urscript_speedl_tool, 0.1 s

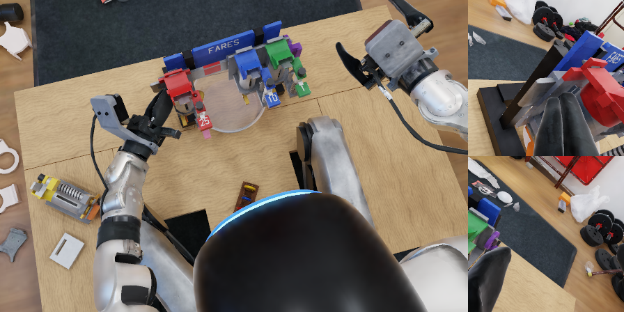R 198 477 309, -43 29 86, 67 -53 51, 85. L -125 614 256, 36 11 93, 81 -53 -25, 0. Camera 942, 0 97 22, 100 0 0

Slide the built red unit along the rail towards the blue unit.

speedl(in_tool([0.000, 0.000, 0.000, 0.00, 0.00, 0.00]), a=5) # right
rq_move(0) # right
speedl(in_tool([-0.007, 0.009, 0.008, -0.03, -0.01, 0.00]), a=5) # left
rq_move(255) # left
